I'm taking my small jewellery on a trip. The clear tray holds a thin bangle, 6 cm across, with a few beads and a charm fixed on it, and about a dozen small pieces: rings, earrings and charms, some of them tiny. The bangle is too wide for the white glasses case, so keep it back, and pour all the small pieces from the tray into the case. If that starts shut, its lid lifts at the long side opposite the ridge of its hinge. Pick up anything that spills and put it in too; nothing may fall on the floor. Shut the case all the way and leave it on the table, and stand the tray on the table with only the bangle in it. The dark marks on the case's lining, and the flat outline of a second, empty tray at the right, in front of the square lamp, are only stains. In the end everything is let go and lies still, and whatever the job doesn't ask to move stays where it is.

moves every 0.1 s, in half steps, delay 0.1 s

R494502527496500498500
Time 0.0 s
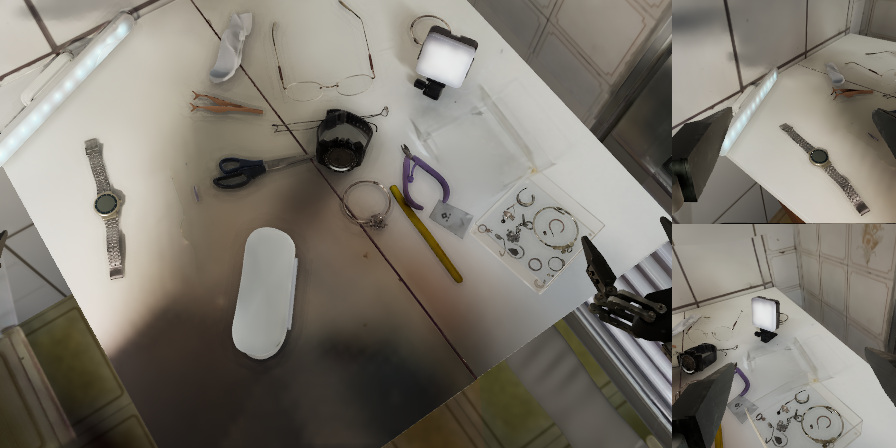C567 R578662319475528593597503525089e588674164 L412661319528526593596502471088e399673164

R488504551490502499500
R466504561490500499500e577490570
R448506556490500499500e603456563
R441518548488498497500
R433522539488498497500
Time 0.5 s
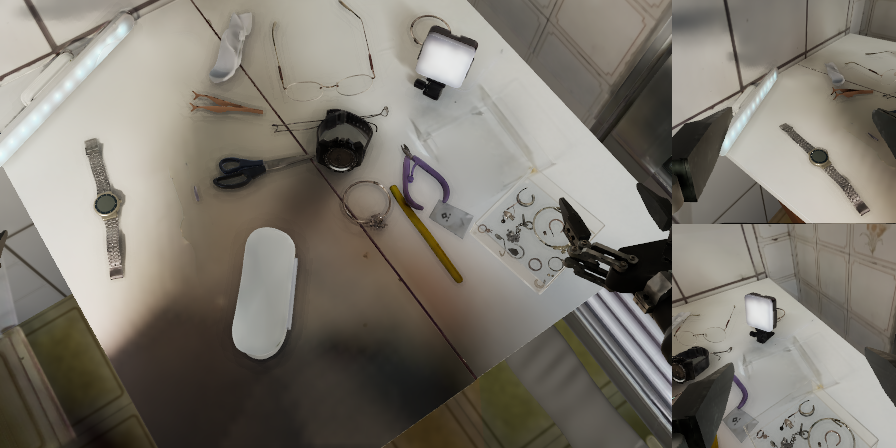C567 R573664331479536591598505521089e602671177 L412661319528526593596502471088e399673164

R428522531488500497500e576454579
R424522526488498497500e567456587
R421520518488498497500
R421518516488498497500
R417516514490498499500e523484601
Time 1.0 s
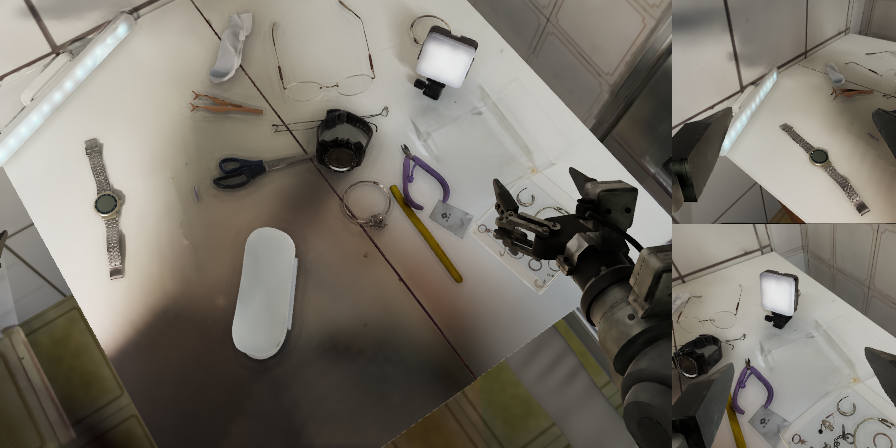C567 R557670338481547586598505518089e616664198 L412661319528526593596502471088e399673164

R421516510490498497500e515486601
R420518504488498497500
R418516506488498497500
R444506504e499492568
R448508502496498500500
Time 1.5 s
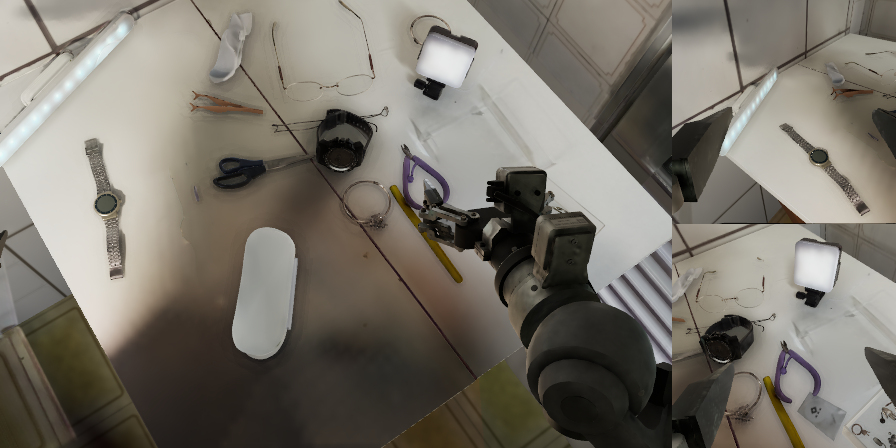C567 R540675340483556581598506517089e616665221 L412661319528526593596502471088e399673164

R444518500492502497500
R419522496486500499500e450530586
R446508500492498501500e482496561
R450506500496500500500
R441518494492502499500
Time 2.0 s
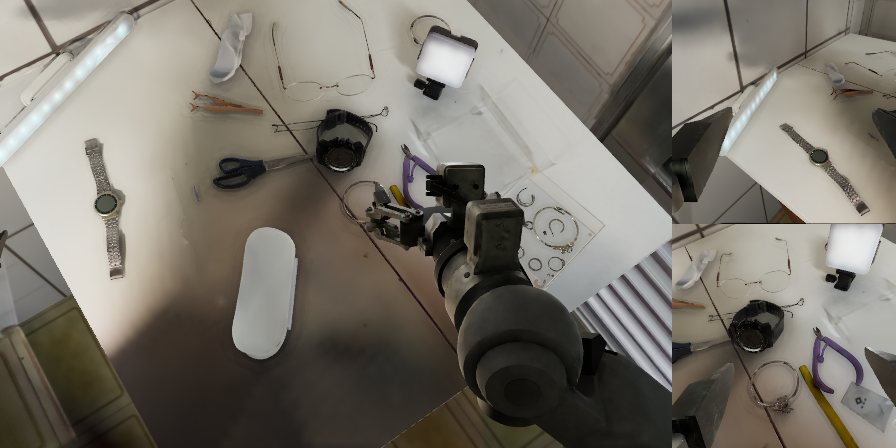C567 R527679340485562577599505515089e609668236 L412661319528526593596502471088e399673164

R417522490486500501500e441516577
R419520490486500499500e448500580
R425516491490500497500
R423520486490500499500
R451512490492500501500e512422581
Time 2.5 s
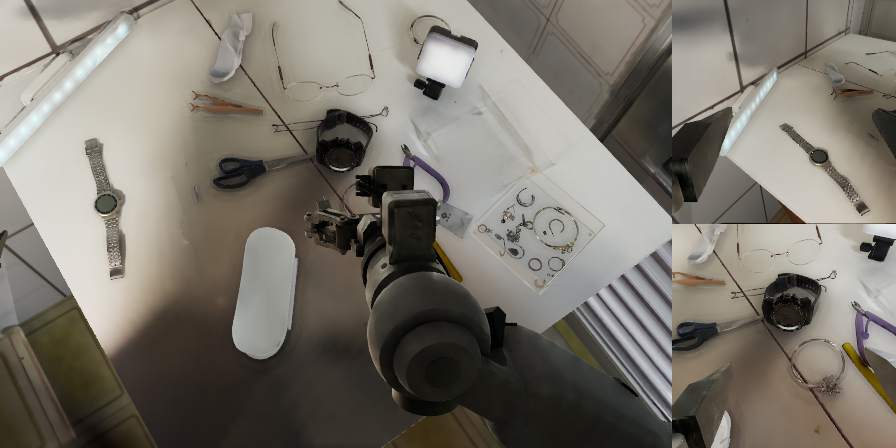C567 R510685336487570570599507512089e597669253 L412661319528526593596502471088e399673164

R464506495496498494500e515390593
R449514488492500495500
R437516483491500493500
R464506495496500494500e475408570
R469504490498498494500
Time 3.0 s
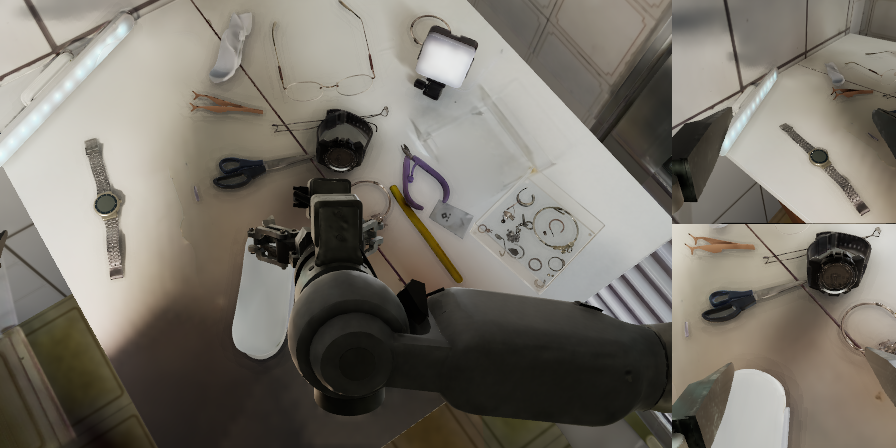C567 R496689332488576564599507510089e594645276 L412661319528526593596502471088e399673164

R462510477494502498500
R456512471492500499500e456436549
R469508482494500496500e461444539
R475504490
R483504487498500498500
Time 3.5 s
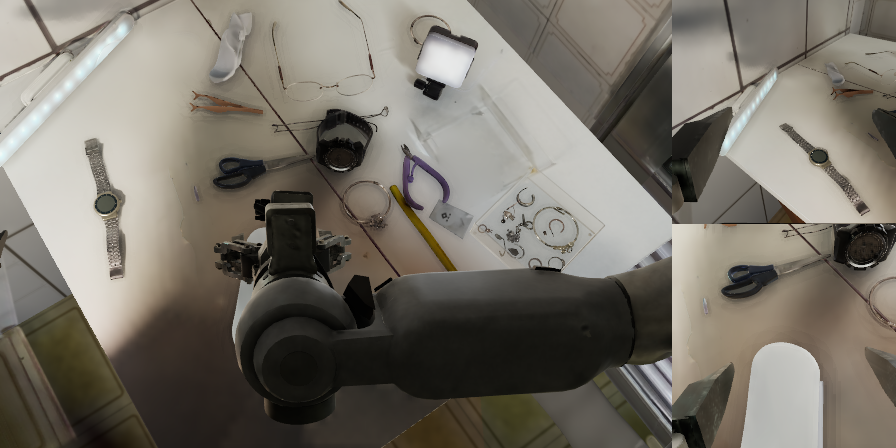C567 R488691327490580559599506509089e586631286 L412661319528526593596502471088e399673164

R489504483e483462515
R493502484496500498500e487452517
R495500488
R495500488
R493502484498500500500e485460511
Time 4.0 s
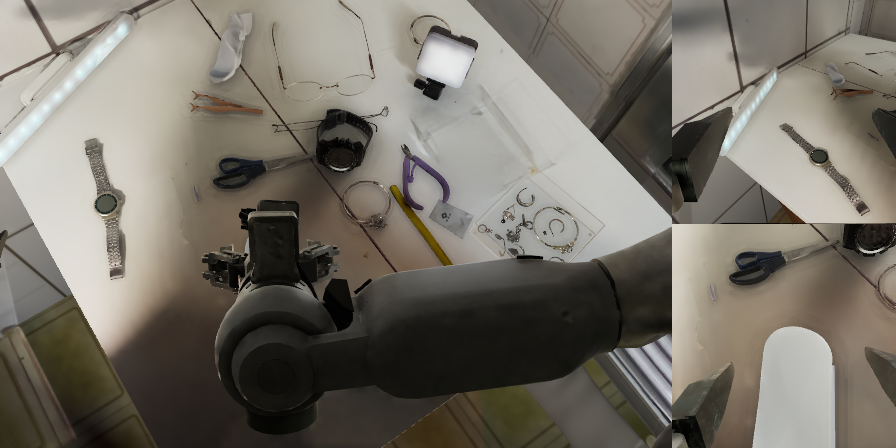C567 R486692324491581557600505508089e582624290 L412661319528526593596502471088e399673164

R493502484e483446513
R498496498
hold
hold
hold
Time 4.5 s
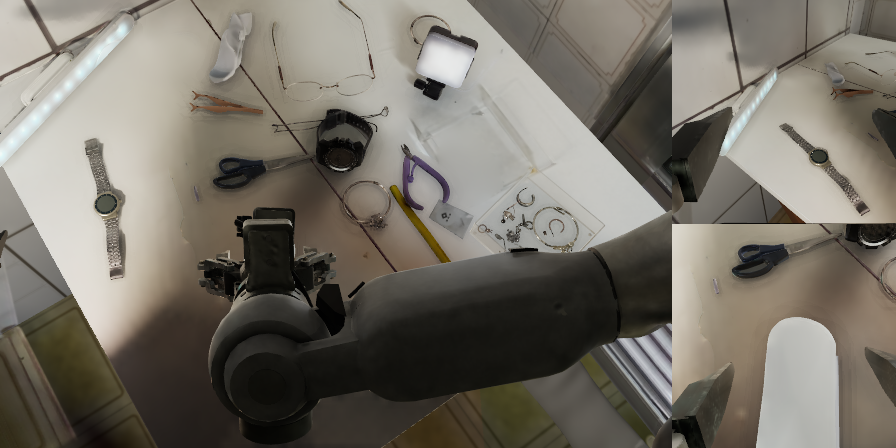C567 R485692322491582557600505508089e580618291 L412661319528526593596502471088e399673164

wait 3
R498520504
R497534508
R499540510498500498500e488482507
R500524506e486462507
R505514510
R502516506
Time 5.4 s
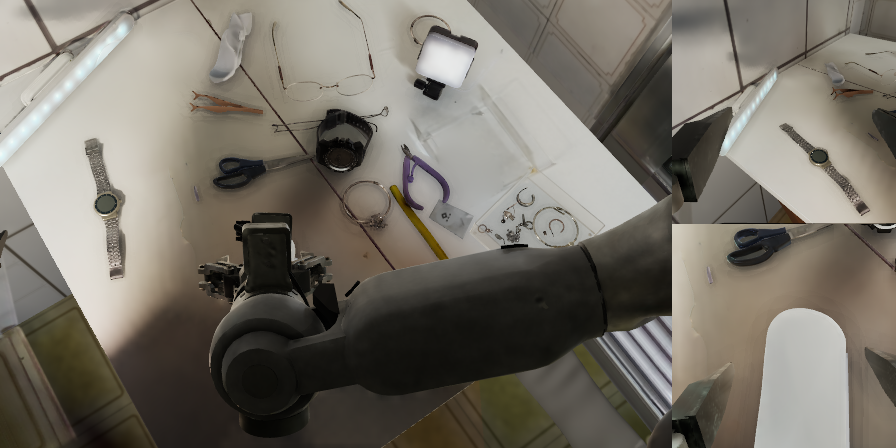C567 R484698323491582556599505509089e578616292 L412661319528526593596502471088e399673164

R500520502e488476505
R500518500e486468505
R504512506
R502514504
R500516502
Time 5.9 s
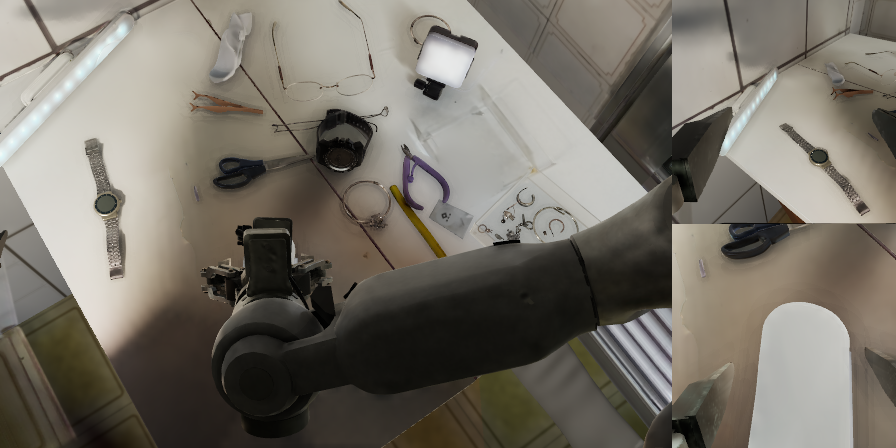C567 R484702323491582556599505509089e575612293 L412661319528526593596502471088e399673164

R500512502e490478503
R502506502e492476503
R502498506
hold
hold
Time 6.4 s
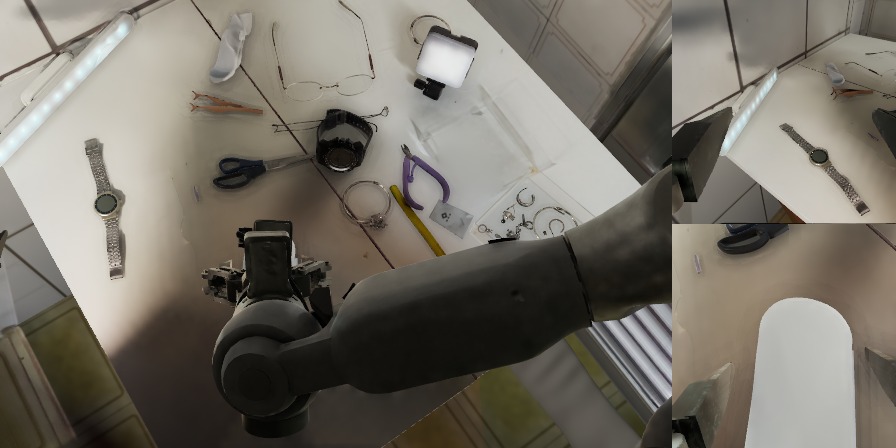C567 R484704323491582556599505509089e574610294 L412661319528526593596502471088e399673165

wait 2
R500500500500498500464 L512508523494502496460
R500500500500498500464 L523514544487506493460
R502500502500500500472 L541522543485508491460e430482555
R500500500500500500489e492478503 L552532530485508489460e435470539
R500500500500500500489e490472503 L564544519481510491460
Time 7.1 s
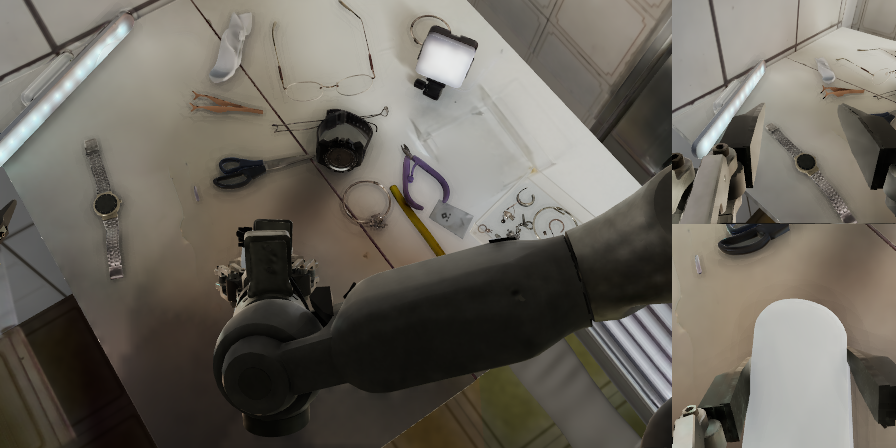C567 R484704324491582556599505509065e574609294 L418664326532531589594494468043e390672173

R500500500500498498489 L537528511488506495463
L538522505492506495479e467476516
L550534500487506491494e459468519
L564546497481508491500
Re492478501 L540528499490506495500
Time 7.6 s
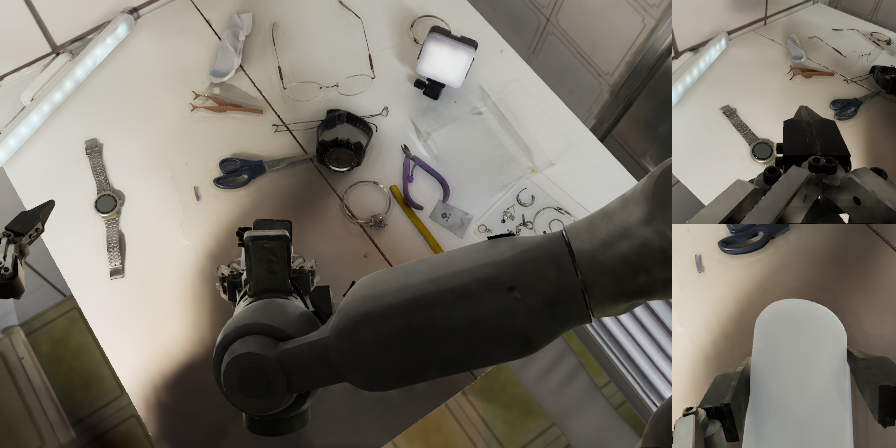C567 R484704324491582556599505510065e573607294 L430672327540539583592483464000e381667180

R500496500500500506490e508482497 L540522497492506495500e467472518
R502494500501500512490 L552534492485506491500e458464525
R504494500501500516490 L563546487481508491500
R504498500501500508490 L540528493490506495500
R506496498499500512490 L537524491490506495500e472472522
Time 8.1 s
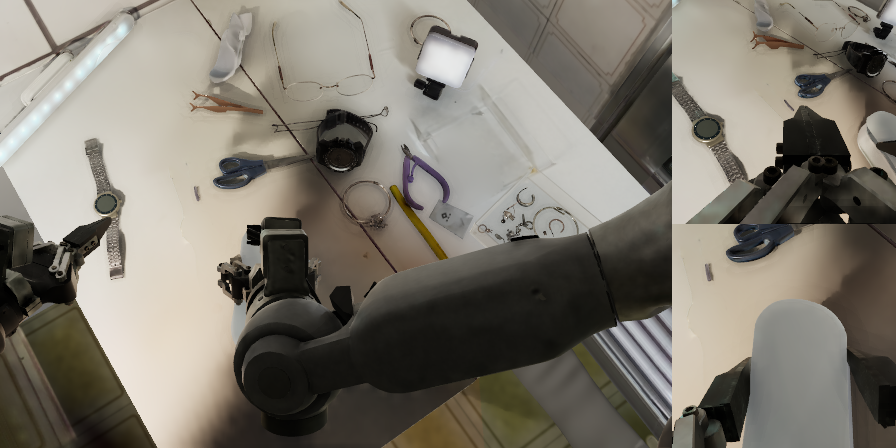C567 R484703324484581556599512510065e577605292 L443680326547545576588472461000e375663186

R502492498499500520490 L549532486485506493500e464464531
R508490497500502524490 L559542482483508493500
R504494496499502514490 L539526487490506495500
R506496496499502514490 L535524485489506493500e478474522
R502494498499500520490 L543528479487506491500e472466526
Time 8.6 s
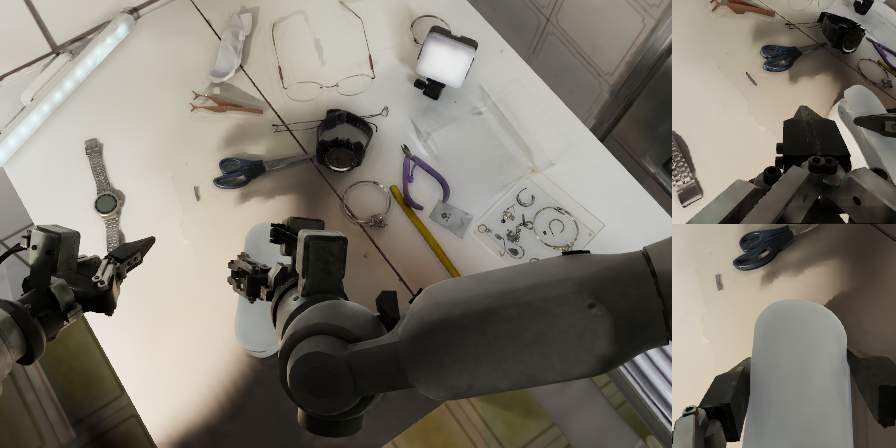C567 R484701324473578557596526510065e588608288 L454686322554550568584462460000e371660192

R508494497499500520490 L542534475486506495500
R508496497499500514490 L537526479490506495500
R506496498499500516490 L527516480492504495500e479470518
R504496500499500520490 L518514477492502495500e469450516
R508500497499502518490e542526469 L510512479494504498500
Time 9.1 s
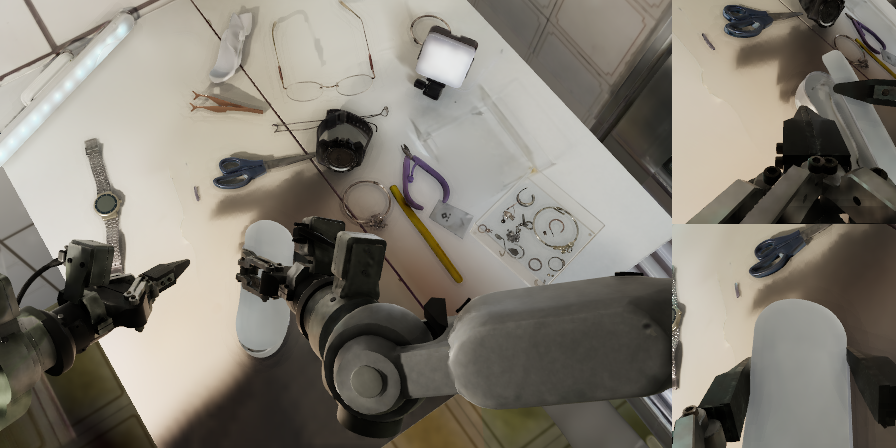C567 R484699324460572556590542511065e598611282 L463692317560552560580453461000e366654197

R506500498499502514490 L513508481496504498500
R502498496499502510490 L509506485e479462514
R502492500499500520490 L507504489e475452520
R502488500500500532490 L502504496
R516494501499502536490
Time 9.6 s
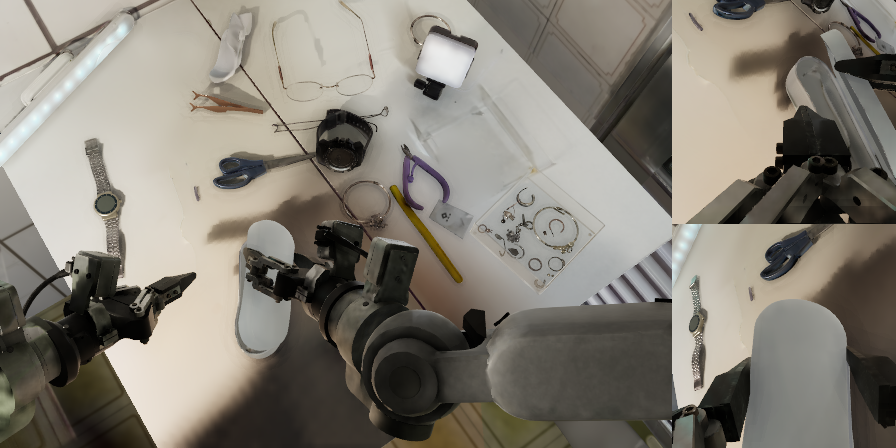C567 R485698324449565556582556511065e607616274 L465694314562553558578452461000e362645200

R516496499499502536490e557542432 Le489476513
R516502501500502528490e540536447 Le487472515
R512502501500502522490
R506500502499502510490
R504500504
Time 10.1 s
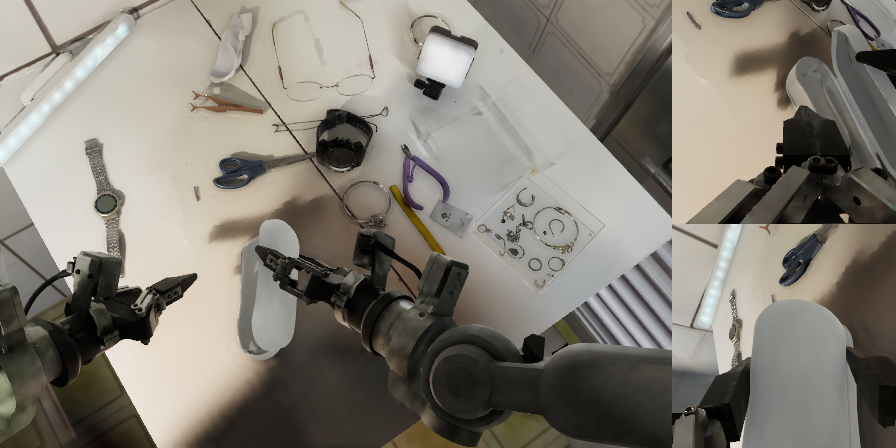C567 R487698323434550556566574511065e617623262 L465694314562553558578452461000e360642202

R498496502
R498496500
R498496500
R498496502
hold
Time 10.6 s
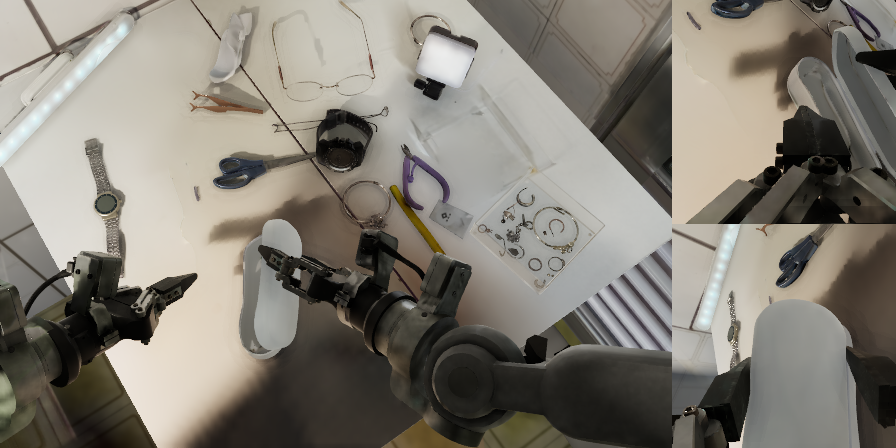C567 R488698323435550557566574510065e618623262 L465694314562553558578452461000e360642202

hold
hold
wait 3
R500500500500500500517
R500500500500500500517
R500500500500500500513
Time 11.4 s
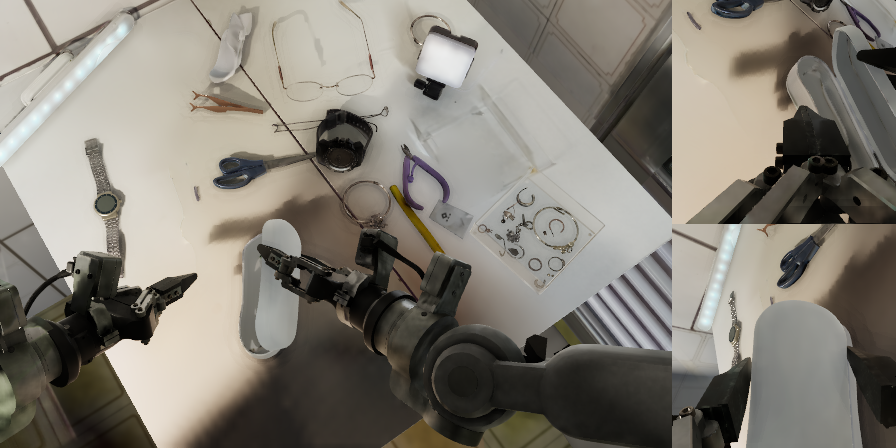C567 R487698324435550557566575510071e618623261 L465694314562553558578452461000e360642202

R500500500500500500505
hold
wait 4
R517482485
R532464470
R554464474497506492500 L512502497498502498500
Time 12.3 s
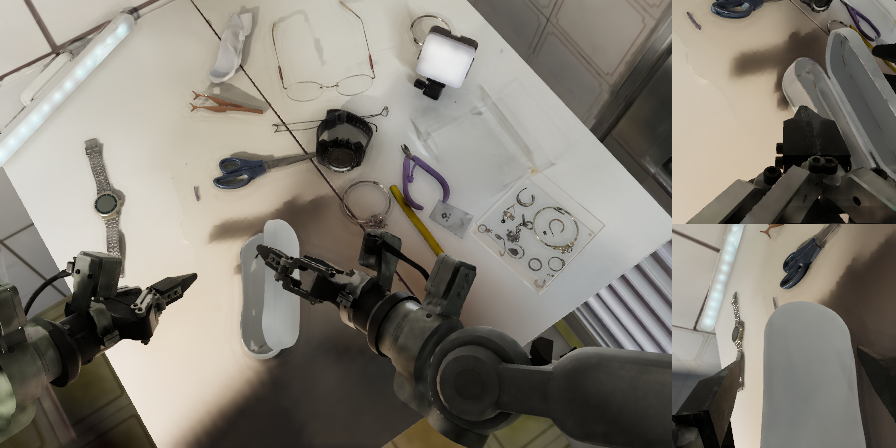C567 R489695322434550557565575510080e620622259 L465694314562553558578452461000e360642202

R567474483495512484500 L524506496e505516514
R563476489497512482500 L528506498e505520518
R564486499497512482500 L534514499500504500500
R569494509495514480500e517494465 L542522499
R571498515495516480500e514500469 L540528501500504498500
